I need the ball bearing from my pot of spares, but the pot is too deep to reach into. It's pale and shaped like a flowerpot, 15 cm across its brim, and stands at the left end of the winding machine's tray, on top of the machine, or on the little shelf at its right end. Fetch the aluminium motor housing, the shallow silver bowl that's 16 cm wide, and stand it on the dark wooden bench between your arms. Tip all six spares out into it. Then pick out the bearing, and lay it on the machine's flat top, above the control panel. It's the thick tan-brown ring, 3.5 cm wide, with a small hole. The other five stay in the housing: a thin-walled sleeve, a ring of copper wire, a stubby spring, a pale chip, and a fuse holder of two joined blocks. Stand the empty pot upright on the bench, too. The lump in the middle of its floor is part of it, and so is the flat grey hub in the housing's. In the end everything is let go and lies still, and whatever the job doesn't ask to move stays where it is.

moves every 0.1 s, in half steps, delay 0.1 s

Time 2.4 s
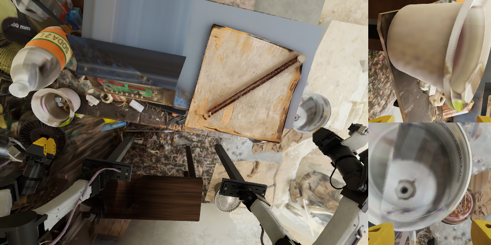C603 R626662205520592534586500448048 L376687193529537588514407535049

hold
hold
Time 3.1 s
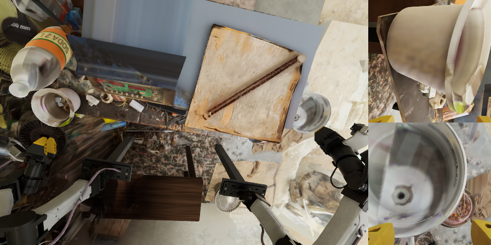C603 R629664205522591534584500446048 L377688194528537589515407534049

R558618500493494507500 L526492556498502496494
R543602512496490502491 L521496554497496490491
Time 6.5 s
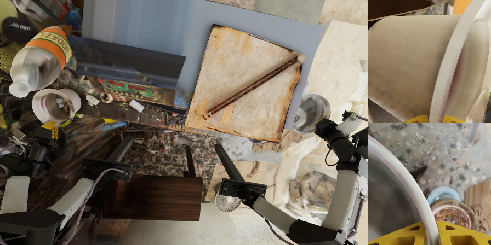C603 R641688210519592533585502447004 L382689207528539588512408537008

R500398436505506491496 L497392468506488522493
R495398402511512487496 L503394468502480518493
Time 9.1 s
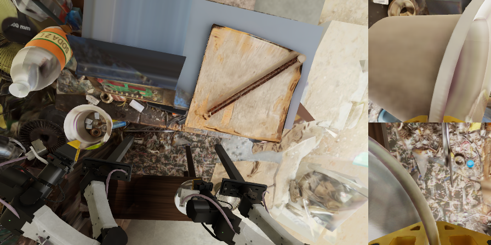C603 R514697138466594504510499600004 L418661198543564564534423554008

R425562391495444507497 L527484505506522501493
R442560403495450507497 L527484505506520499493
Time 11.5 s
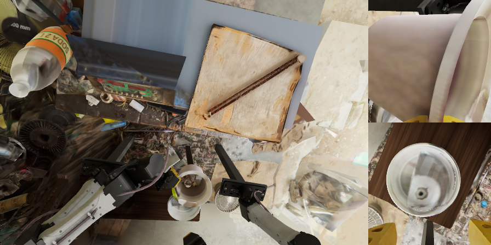C603 R510650103462591484461500592046 L501669157572549450538413470008

R516412500497510508500 L524494437484518498493
R507452505498510504500 L511492469488508499493
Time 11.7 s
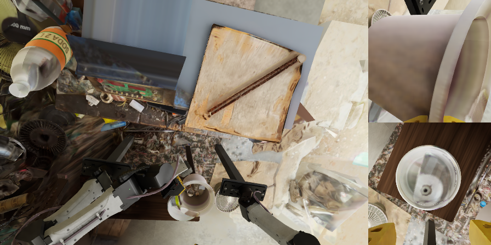C603 R513640102461590483461500592046 L505669150568546443535411469008

R500472504498508504500 L505494485492504499493
R498482504499506506500 L501494494494504499493
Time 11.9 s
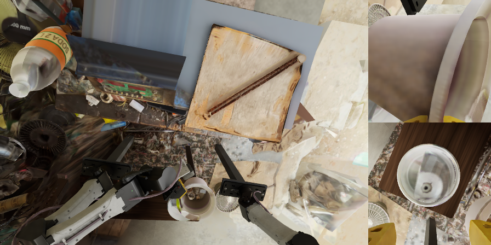C603 R513638103461591484462500593046 L506669147567545441534411470008

R498482502499506506500 L502494496494504497493
R498482502499504506500 L502494496494504497493
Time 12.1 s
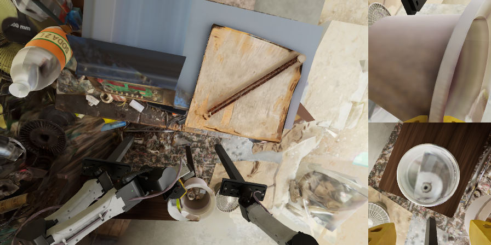C603 R513638103461591484463500593046 L506669147567546441535411471008

R498482502499504506500 L502494496494504497493
R498486504498504504500 L502494496496502496493
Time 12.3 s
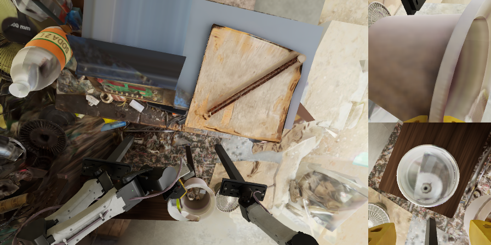C603 R513637103460590484463500593046 L506669147567545440534411471008

R500490502 L500496498
R502494502
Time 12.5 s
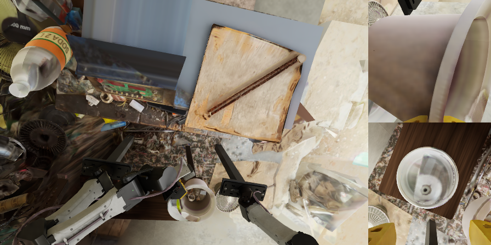C603 R513636103459590484464500593046 L506668147567544440533410472008

R500496502
hold
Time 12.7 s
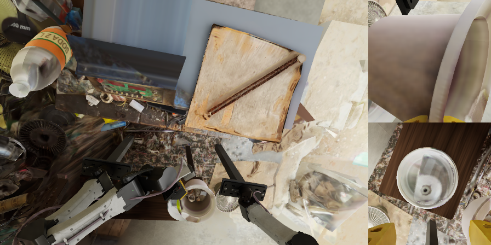C603 R513636103459590485465500594046 L506668147567543439533410472008

hold
hold
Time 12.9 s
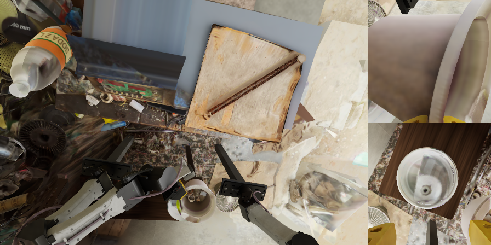C603 R513636103459590485465500594046 L506668147567543439533410473008

hold
hold
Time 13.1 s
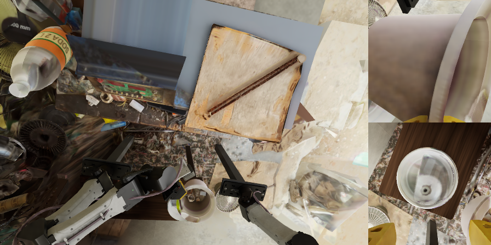C603 R513636103459590485465500594046 L506668146566543439533410473008

hold
L512508479509514491493
L524516457518528482493
L534528432533546469493
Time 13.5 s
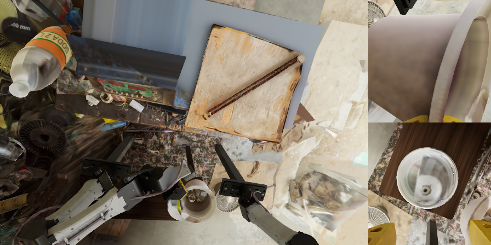C603 R513636103459590485465500594046 L507668145566542438530409470008

L539534424544554456493
L545526421551560441493
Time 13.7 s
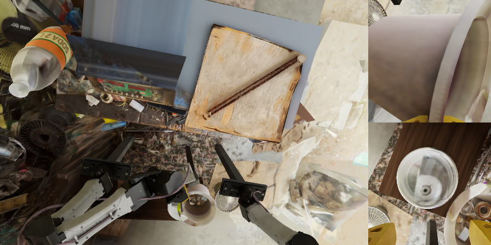C603 R513636103459590485465500594046 L509672139560542432519410461008

L547522421554560432493
L541526424551560429493
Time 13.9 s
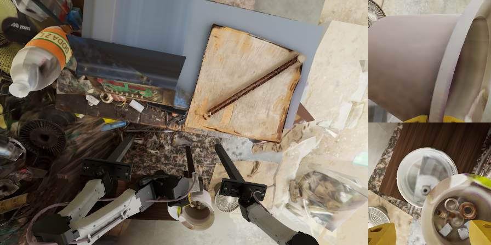C603 R513636103459590485465500594046 L511675131554542427500413450008

L533530426551558425493
L527530443548552419493
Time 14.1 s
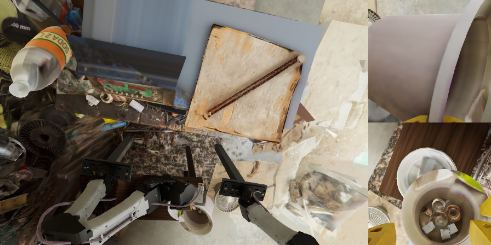C603 R513636103459590485465500594046 L513678124548542423477421443008

L524524455546548413493
L520520474543542409493
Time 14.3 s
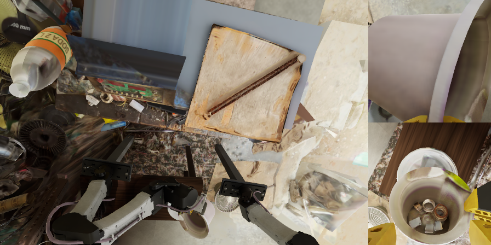C603 R513636103459590485465500594046 L515680119546540421454435440008

L510524481543540409493
L498526484542536414493
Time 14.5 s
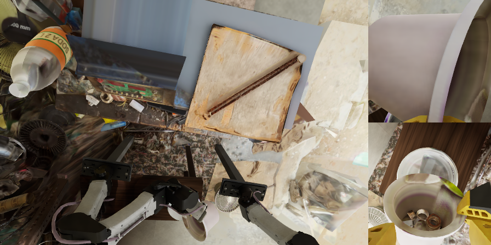C603 R513636103459590485465500594046 L517680117547537420434455440008

L494522482540534418493
L490508481540532418493
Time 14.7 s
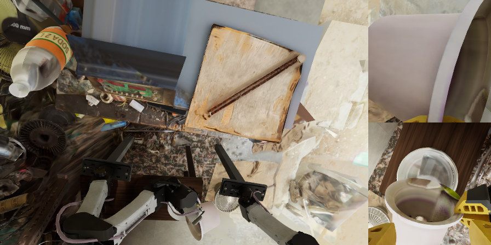C603 R513636103459590485465500594046 L518681116549534419421477443008

L488498481540530418493
L480498482541528424493
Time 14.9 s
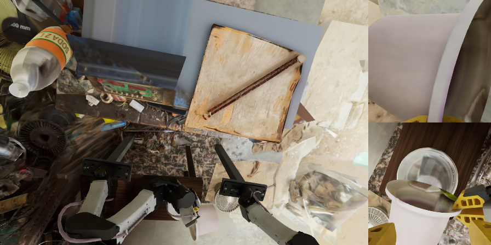C603 R513636103459590485465500594046 L517681115549531419414500448008

L476500482541526430493
L472498485542524432493
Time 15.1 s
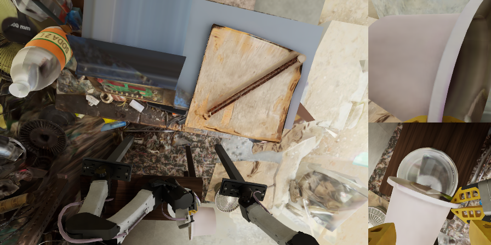C603 R513636103459590485465500594046 L515682113548530418412518455008

L475486486541522426493
L477482488539520426493
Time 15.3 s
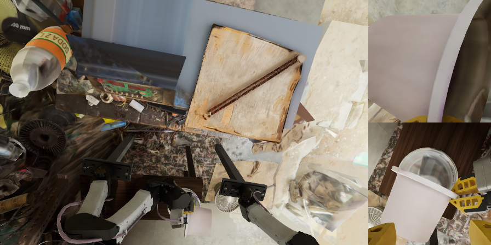C603 R513636103459590485465500594046 L512683112547531417413534464008

L479486490539518430493
L479492494540516432493
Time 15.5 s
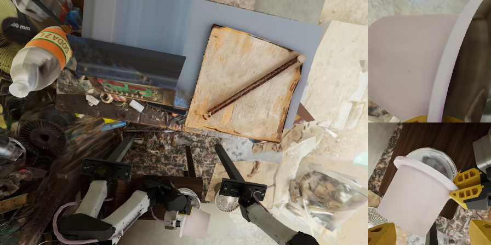C603 R513636103459590485465500594046 L509682111546529416418551473008

L480494496540516432493
L483496496536514438493
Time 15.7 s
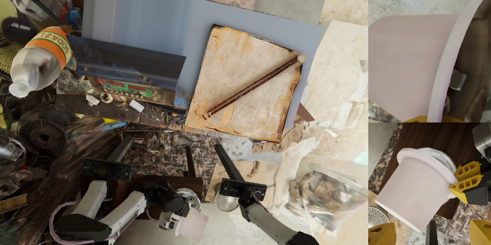C603 R513636103459590485465500593046 L506682110546529416426565482008

L488496497533512443493
L496496500524506459493
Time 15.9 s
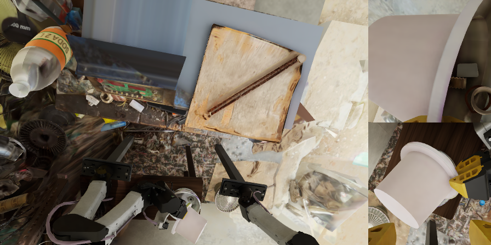C603 R513636103459590485465500593046 L504681109546529416436576490008

L502500502516500474493
L506500503511496487493
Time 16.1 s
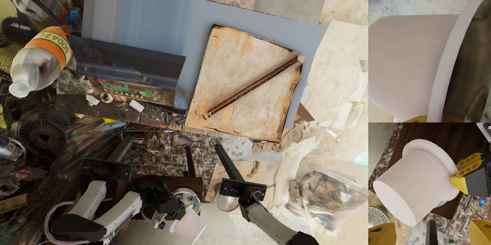C603 R513636103459590485465500593046 L503681109547528416443582496008

L506502503507494493493
L525482514499486508493
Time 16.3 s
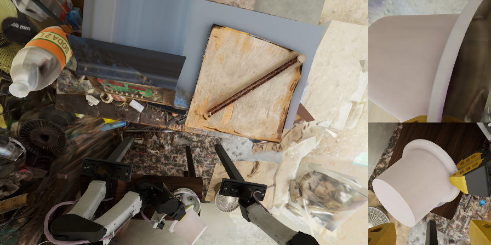C603 R513636103459590485465500593046 L503681109547527416446584497008

L543462524488478521493
L553444527469470549493
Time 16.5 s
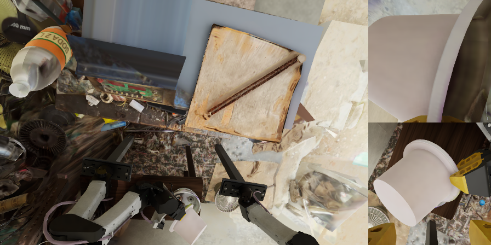C603 R513636103459590485465500593046 L503681109547529417443582496008

L561430528455464571493
L544434520444464590493
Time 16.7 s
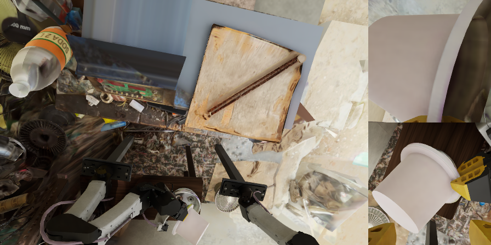C603 R513636103459590485465500593046 L506678110548529417433573487008

L527436509439464600493
L496448496442466608493
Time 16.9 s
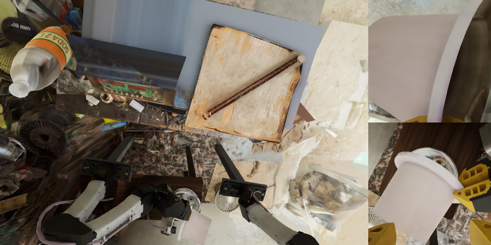C603 R513636103459590485465500593046 L509674111549531418420553472008

L475456490447468612493
L450468485453468613493
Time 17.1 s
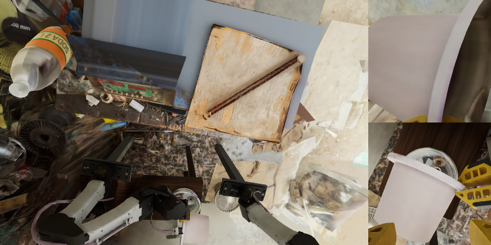C603 R513636103459590485465500593046 L507673112546534418411522459008

L436478482461470612493
R508538499502498496500 L428484481467472614493
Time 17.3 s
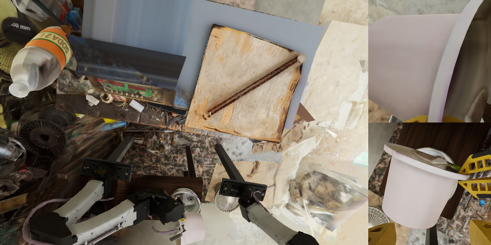C603 R513636103459590485465500593046 L501673111541539418413488452008

R514578497501498494500 L428488485471472613493
R512624495503498490500 L429496489477472617493
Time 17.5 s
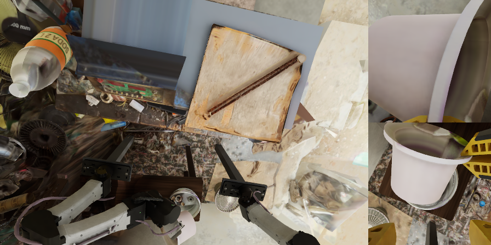C603 R513638103458589484465500593046 L492674110532546417427457448008

R505648491505498487500 L425502491481474618493
R503664492506498483500 L409518491487484616493
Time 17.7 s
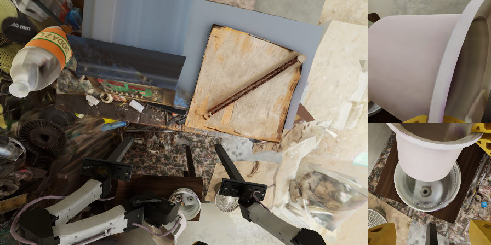C603 R513647102458589484464500593046 L484676109521552417451433445008

R505672493506498481500 L397532490493492609493
R508670495506500483500 L396554486495518577493
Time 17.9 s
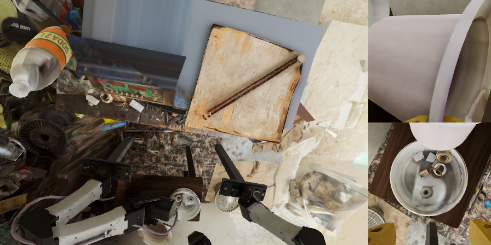C603 R513660101461591485463500593046 L475680109507556417479420444008

R512666497505500485500 L398570484496538545493
R510658497505500487500 L416578488494542517493
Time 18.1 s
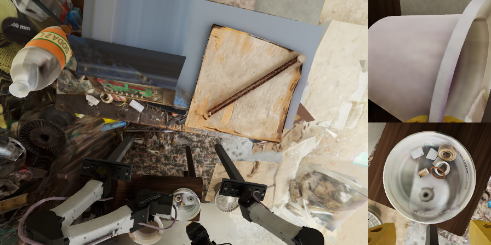C603 R512673101462591485463500593046 L466685109491556417495417445008

R510652497505500487500 L431578493492540505493
R506616497503502492500 L459568496492526497493
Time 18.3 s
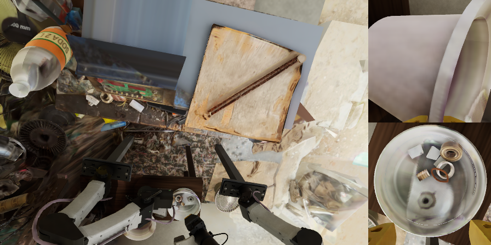C603 R511684100462591484462500593046 L459692108478555419495417445008

R504584502503504494500 L482566496493516493493
R504550504502504496500 L496546498493506495493
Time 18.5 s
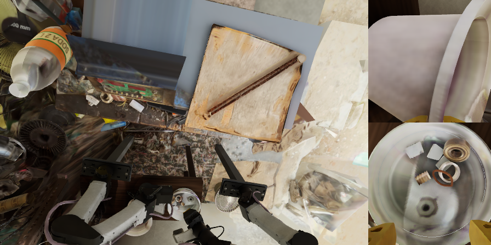C603 R510692099462591484462500592046 L458698108475554420489416447008

R511534505503504494500 L500530500496502498493
R515530507503504492500 L498514500
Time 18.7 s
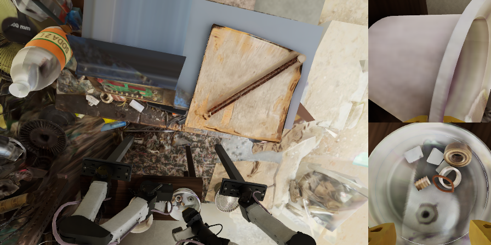C603 R509694099462591484462500592046 L458702107475554420485416448008

R515528507503504492500 L494506501
R515526507503504492500 L490504499497500506493
